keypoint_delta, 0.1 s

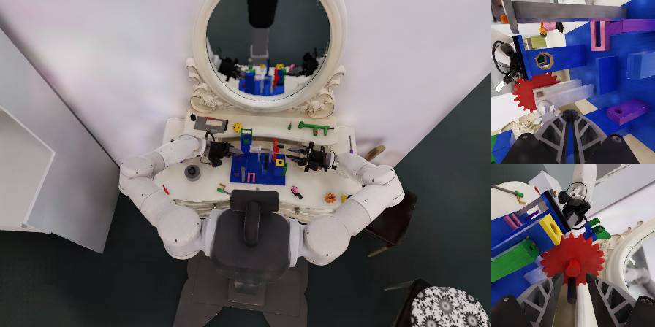R 206 1120 646, -95 13 29, 3 -87 49, 29. L -12 1148 664, 92 39 6, -39 91 14, 0. Camera 1242, 1 88 47, 100 -1 0

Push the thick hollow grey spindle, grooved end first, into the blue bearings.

R500500500500496502500504498 L474489511478534498483538494
